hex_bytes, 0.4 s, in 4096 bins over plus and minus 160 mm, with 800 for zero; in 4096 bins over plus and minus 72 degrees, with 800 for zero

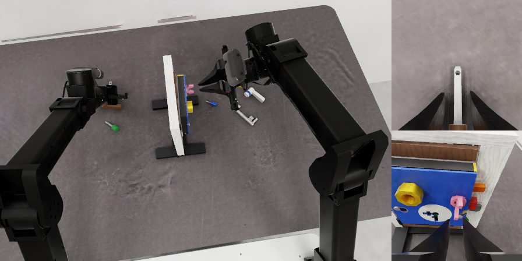R 15 578 341, -88 48 -6, -10 -7 99, 13. L -299 728 414, 1 76 65, 100 3 -5, 28. Camera 747, -1 94 35, 100 1 0

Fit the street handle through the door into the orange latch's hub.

800800800800800800D8B8027FE827800800800BA9
